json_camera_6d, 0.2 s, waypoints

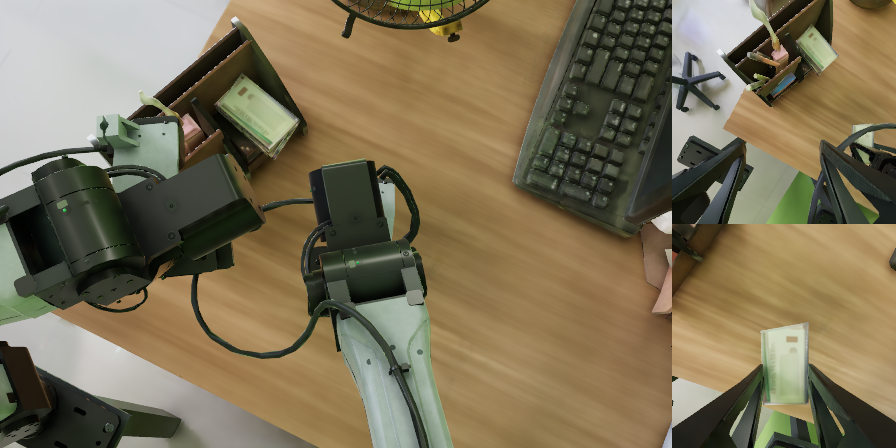R 27 59 850, 3 5 100, 100 -1 -3, 47. L -152 4 760, -1 -10 100, 99 -10 0, 77. Camera 947, 0 -26 -97
{"right": {"position": [0.027, 0.059, 0.850], "rotation": [-0.007, -0.998, 0.055, 1.000, -0.009, -0.026], "gripper": 0.047}, "left": {"position": [-0.152, 0.004, 0.760], "rotation": [-0.104, -0.990, -0.096, 0.995, -0.105, 0.001], "gripper": 0.077}}

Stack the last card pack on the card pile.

{"right": {"position": [-0.006, -0.012, 0.839], "rotation": [-0.405, -0.914, -0.014, 0.907, -0.403, 0.123], "gripper": 0.042}, "left": {"position": [-0.164, 0.019, 0.751], "rotation": [0.054, -0.995, -0.080, 0.998, 0.056, -0.018], "gripper": 0.077}}
